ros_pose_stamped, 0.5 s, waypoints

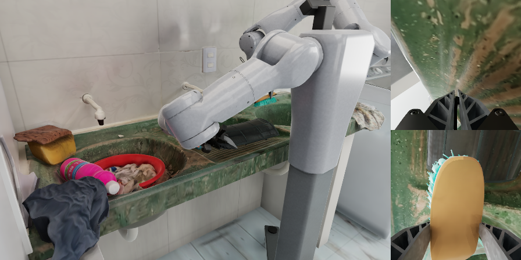R 339 -138 151, -23 -19 -95, 95 15 -26, 47. L 216 144 32, -42 -78 -46, 63 11 -77, 3. Camera -433 753 454, 77 -51 -38, -55 -83 0
right_pose: {position: {x: 0.3390, y: -0.1383, z: 0.1510}, orientation: {x: -0.636, y: -0.757, z: 0.149, w: 0.029}}
right_gripper: {position: 0.0466}
left_pose: {position: {x: 0.2160, y: 0.1444, z: 0.0324}, orientation: {x: 0.418, y: 0.744, z: -0.520, w: 0.007}}
left_gripper: {position: 0.0033}

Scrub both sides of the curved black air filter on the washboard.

right_pose: {position: {x: 0.3491, y: -0.0511, z: 0.1143}, orientation: {x: -0.631, y: -0.761, z: 0.151, w: 0.028}}
right_gripper: {position: 0.0124}
left_pose: {position: {x: 0.2216, y: 0.1392, z: 0.0235}, orientation: {x: 0.430, y: 0.740, z: -0.516, w: -0.028}}
left_gripper: {position: 0.0248}
